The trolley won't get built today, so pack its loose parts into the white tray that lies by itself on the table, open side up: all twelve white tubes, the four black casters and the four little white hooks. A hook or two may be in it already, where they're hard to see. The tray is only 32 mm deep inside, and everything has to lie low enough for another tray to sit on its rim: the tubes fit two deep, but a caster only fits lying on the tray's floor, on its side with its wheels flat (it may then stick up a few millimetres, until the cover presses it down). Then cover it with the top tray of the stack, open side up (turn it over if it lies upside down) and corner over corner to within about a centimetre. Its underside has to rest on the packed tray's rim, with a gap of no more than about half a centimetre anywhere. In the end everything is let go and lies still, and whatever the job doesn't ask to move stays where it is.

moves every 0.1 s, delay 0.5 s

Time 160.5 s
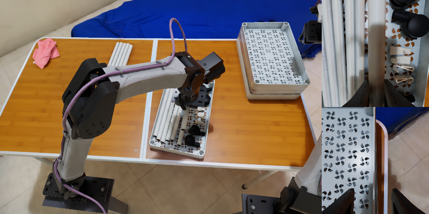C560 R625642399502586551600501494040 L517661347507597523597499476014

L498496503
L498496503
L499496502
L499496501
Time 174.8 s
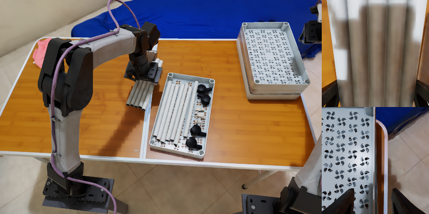C560 R625642399502586551600501494040 L481667375504599512596500473077

L525476477506496499490
L519476481506496499490
L519475479505496499490
L516476481505495499490
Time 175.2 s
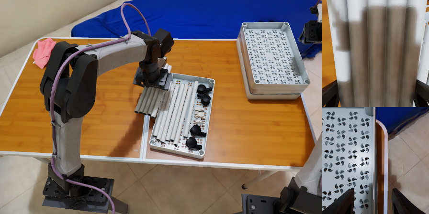C560 R625642399502586551600501494040 L488666368504599513596500472077

L515476483505495499490
L514476485506496499490
L511475488506496499490
L508475492506496499490
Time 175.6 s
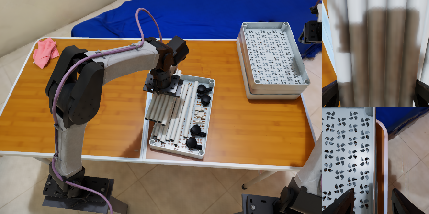C560 R625642399502586551600501494040 L498666359504599514596500472077

L506475496505496499490
L505475498505497499490
L505475499506497498490
L506476499506497498490
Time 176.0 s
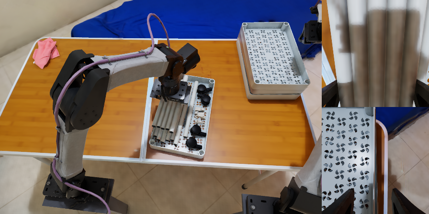C560 R625642399502586551600501494040 L503666353503599514596500473077

L505477498505497499490
L506477498505498499490
L504477501505498499490
L501479503505498499490
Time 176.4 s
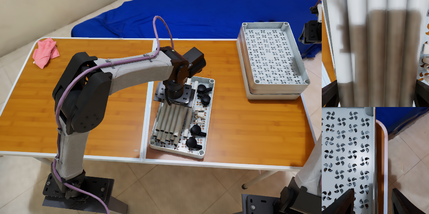C560 R625642399502586551600501494040 L505665350503599514596501473077

L499481504505497499490
L498481505505497499490
L498481504505498499490
L498481504505498499490
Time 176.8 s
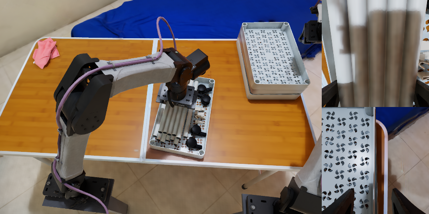C560 R625642399502586551600501494040 L508664348503599514596501474077

L499482504505498499490
L500483503504499498490
L501487502503500498490
L501493501
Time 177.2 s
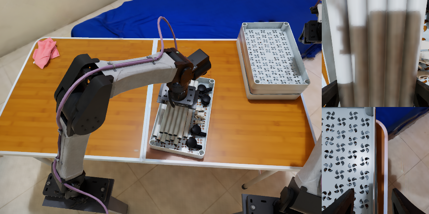C560 R625642399502586551600501494040 L508664348503599514597501474077

hold
L501502500
L501503500
L501503500
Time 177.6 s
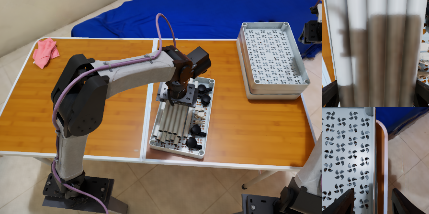C560 R625642399502586551600501494040 L507659349504598518597501476077

L500503500
L500503500
L500503500
L500503500
L500503500
L500503500
R500511495500500500495 L500515500
R499523490500500500495 L500528499
R498532488 L500540499
R500528493 L498549498
R504516506506501498500 L500545499
R505509514507501497500 L501538500
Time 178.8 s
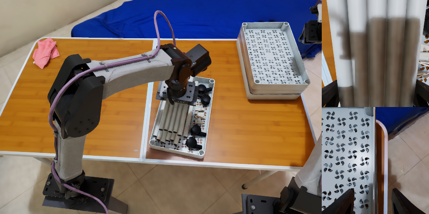C560 R625642399502586551600501494039 L508658349504598519597500476077

R506505519507501497500 L502524500
R505513518505501498500 L502515500
R504516511 L500510499499500501514
R503518507 L498510497499500502507
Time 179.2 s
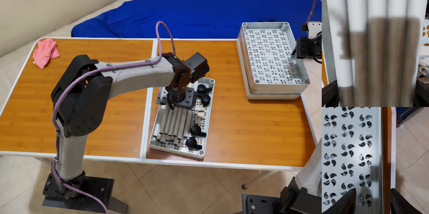C560 R623657393500589545600503494036 L507668349504598519597501476077

R502515504 L497510497498500502506
R502513502 L497510497
R502513502 L497510497
R502513501 L497508497
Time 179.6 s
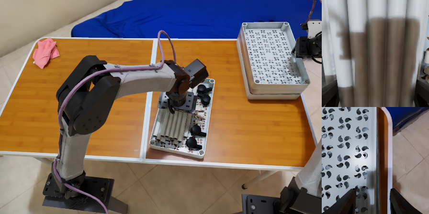C560 R625657397502586552600501494036 L508673349505598520597500476077

R502512501 L498505497
R501508500 L498502497
R501503500 L498502497
R500498501500500500465 L498490497
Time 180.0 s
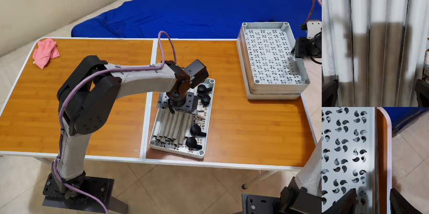C560 R625658398503585553600500494036 L508674349505598520597500476084

R500498501500500500465 L498478497
R500498500500499500485 L491465497500500500500
R500498500 L486453498
L485446501503500498500
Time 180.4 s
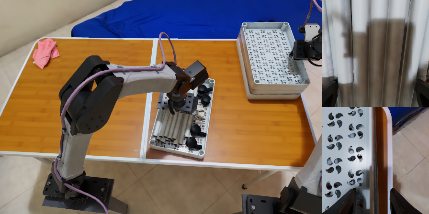C560 R625661398503586551600501493036 L508675349504598519597501476084

R499498500 L477446502505501496500
R499498500 L468453503506500497500
R499498500 L459461502506500498500
R499493500 L457465502506500498500
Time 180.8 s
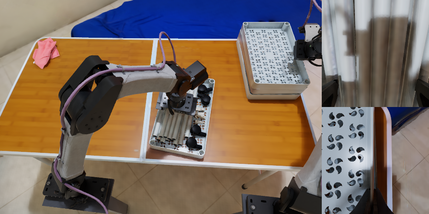C560 R626661398503586551600501493002 L506672347501599517597503475084

R498487500 L458466503506501498500
R499482500 L460465504507501498500
R499477502 L460464503507502498477
R500474503 L460465502507502499477
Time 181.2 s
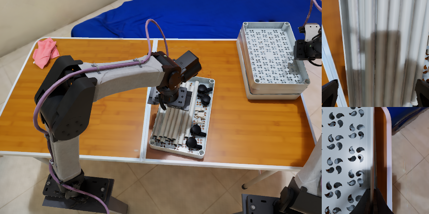C560 R626661398503586551600501493002 L498660347504598520597501476084

R499472503 L459467501507502499487
R500474502 L458467500507502499500
R499476501 L457468499507502499500
R499477501 L458468499506502499500
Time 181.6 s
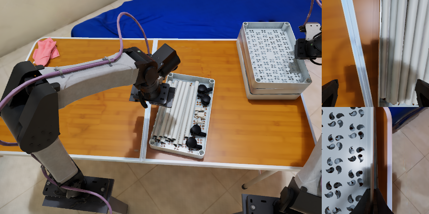C560 R625659398502587549600501494002 L485653347506597523597500476073

R499483501 L459469498506502499500
R499488501 L460470497505503499500
R499492501 L461472495505503499500
R499493502 L463473495505504499500
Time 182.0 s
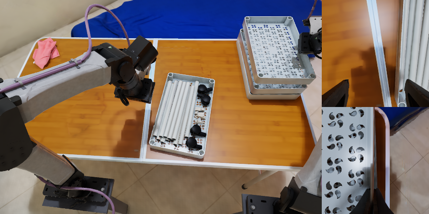C560 R626652398503587550600501494002 L472645347507596529597500476060

R500492503 L468475494504504499500
R501491503503500500499 L474478494504504499500
R500491503503500500499 L480481495503504499500
R500492504503500500499 L485482496504504498500
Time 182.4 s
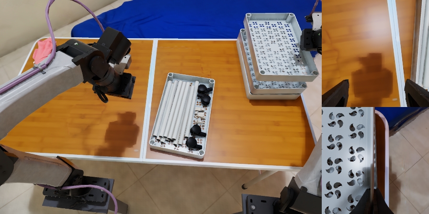C560 R625650398502587549600501494002 L459637348507594533597500478060

R499492504 L488483498504503498500
R500492503 L490482499504503498500
R500492503 L492482499504503498500
R500493503 L492481500505502498500
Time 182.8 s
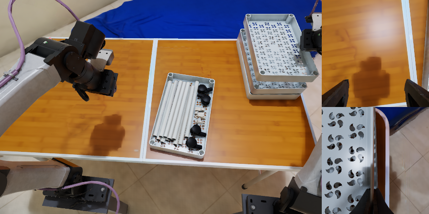C560 R625650398502587549600501494002 L449633347507593535597501477060

R499493502 L493479501506502497500
R499494501 L493478502507502497500
R499495501 L495478502507502497500
R499496500 L498480502507502497500
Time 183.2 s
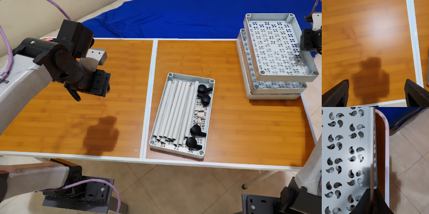C560 R626650398502587549600501494002 L445632346507594534597501476060

R499496500 L501481502506501497500
R499496500 L501481503506501497500
R499496499 L501482503506500497500
R500496499 L501482504506500498500
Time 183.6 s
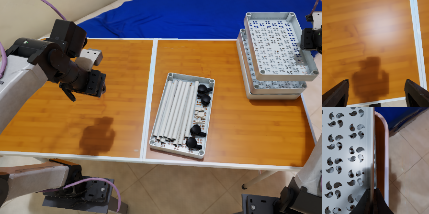C560 R626649399503587550600501494002 L442631346508594534597501475060

R500496499 L501485503506500498500
R500497499 L500491502503500499500
L500497500
hold
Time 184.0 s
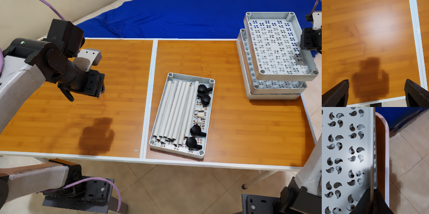C560 R625649399502586550600501494002 L442630346508594534597501474060

R500502499
R500503499
R500503499
R500503499
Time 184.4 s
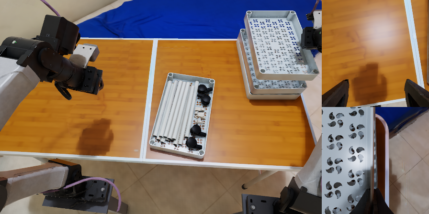C560 R625648399502586551600501494002 L443626346510591539597500474060

R500502499
R499502499
R499503500
R500502500
R500502499
R500502499
R489502492
R479501485499501500499
R469499478500502500499
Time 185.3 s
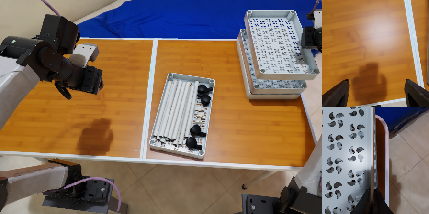C560 R625648399502586551600501494002 L443626346510592539597500474060

R463492481502502498499
R462488483504503497499
R466490484504504497499
R470495482503505497499
R471499481502506497499
R482501488501506497499
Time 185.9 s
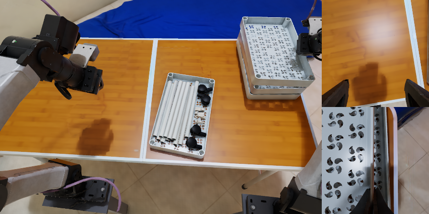C560 R616650391500588548600504493002 L443626346510592539597500474060

R481501488501506497499
R479502487502506496499
R473504480501506496499
R479502486501504497499
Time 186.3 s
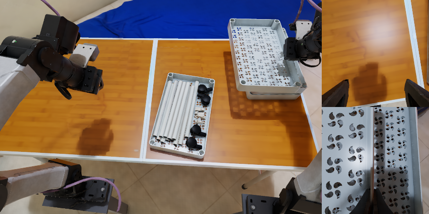C560 R603647383501587550600503493002 L443626346510592539597500474060

R480501489502505497499
R480502487503506497499
R475505480502507496499
R480504486501505497499
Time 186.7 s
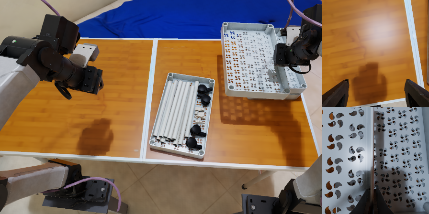C560 R594648377503587549599503490002 L443626346510592539597500474060

R479502488502505497499
R480503487502506497499
R476505480501507496499
R482504486501506496499
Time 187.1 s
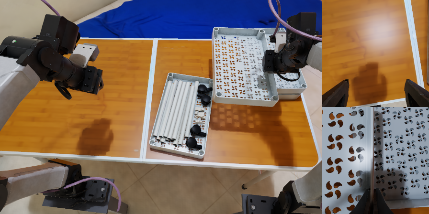C560 R584648371503587549599503488002 L443626346510592539597500474060

R481503487502506496499
R482505485502507496499
R477506479501508496499
R482504486501506496499
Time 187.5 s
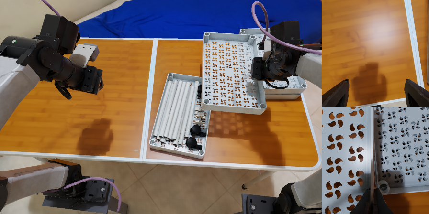C560 R574649365504587549599503487002 L443626346510592539597500474060

R482503486502507496499
R483505483501508495499
R479507478501509495499
R485506483501507495499
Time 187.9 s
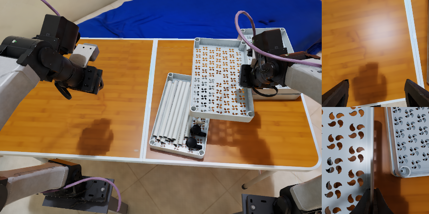C560 R564649359504587550599503486002 L443626346510592539597500474060

R486507483501508495499
R486507483501509494499
R481507480502509494499
R486507484501507494499
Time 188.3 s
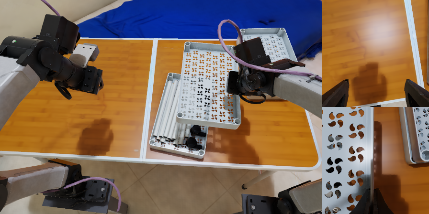C560 R554649354504586550599504485002 L443626346510592539597500474060

R493513488501507494499
R499518492501508493499
R499522493502508492499
R497523493502506492499
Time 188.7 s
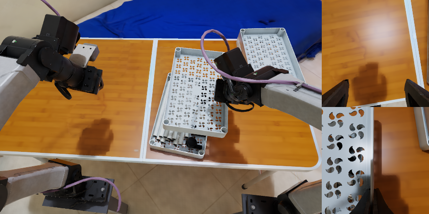C560 R546650348505587550598504483002 L443626346510592539597500474060

R499521497502505492499
R504519502503505493499
R507517506503505493499
R508518506503505493499
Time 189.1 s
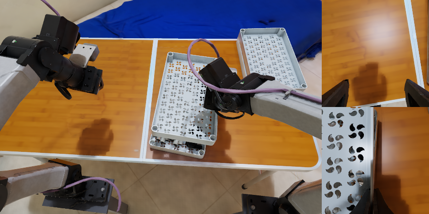C560 R538652343505587549598505481002 L443626346510592539597500474060

R507519505503504492499
R507519505503503492499
R506518504503503492499
R507516505503503492499
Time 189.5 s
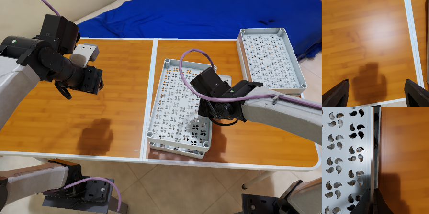C560 R536656340506587548598505479002 L443626346510592539597500474060

R507513505503503492499
R508511506503503492499
R509510505503502492499
R509510505503502492499
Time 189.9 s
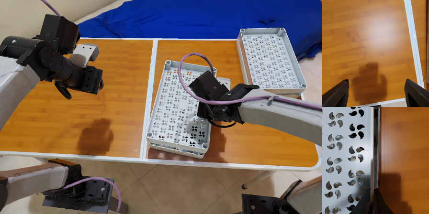C560 R535659340506587548597505478002 L443626346510592539597500474060

R509510505503502492499
R509509505503502492499
R509508504502502492499
R507504503502502494499
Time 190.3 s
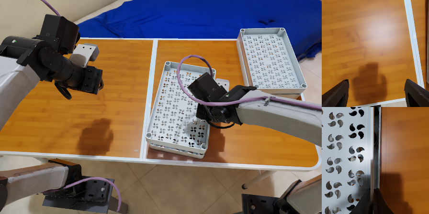C560 R535660340506587548597505478002 L443626346510592539597500474060

R505500503502501496499
R503498502
R501499501
hold
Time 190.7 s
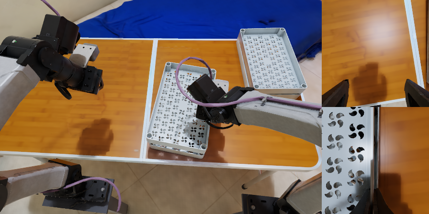C560 R536662341510587549597502477002 L443626346510592539597500474060

hold
hold
R499505499499500501499
R499510498498500502499
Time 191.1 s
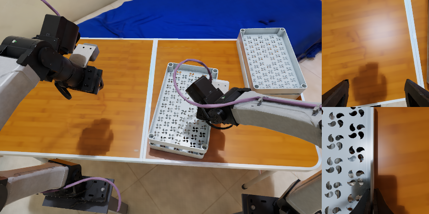C560 R537663341514585550597499476002 L443626346510592539597500474060

R499511498
R499513498
R497512499498500502499
R497512499498500503499
R497509499498500503499
R497509499498500503499
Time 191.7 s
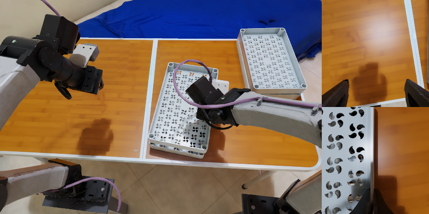C560 R537664341514585550597499476002 L443626346510592539597500474060

R497510499498500503499
R497511499498500503499
R498510498498500503499
R498506498498500503499
